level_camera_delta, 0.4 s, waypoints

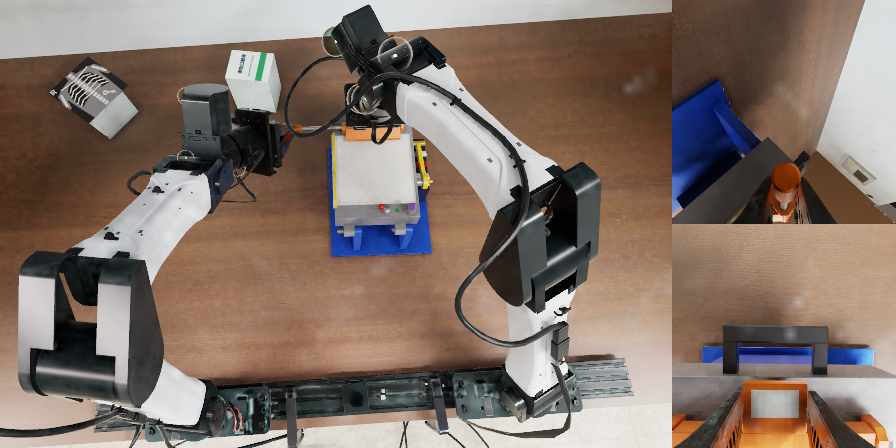R 56 643 414, -1 92 39, 100 0 3, 29. L -91 651 387, 54 59 61, -2 -71 70, 11. Camera 791, -1 95 31, 100 1 0

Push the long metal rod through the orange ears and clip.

R500500500500500500471 L529502501499501498489
